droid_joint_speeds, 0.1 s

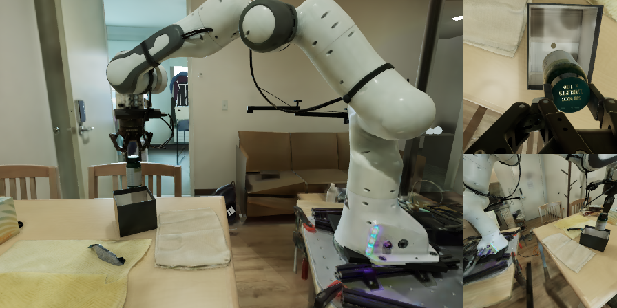R joints 0 40 -16 -79 12 119 32, 719 -151 237, 2 0 -100, 76 65 2, 40. Camera 256 616 443, 15 -96 -22, -99 -15 1

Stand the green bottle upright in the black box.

[0.01, 0.00, 0.00, -0.01, -0.01, 0.05, -0.01, 0.99]
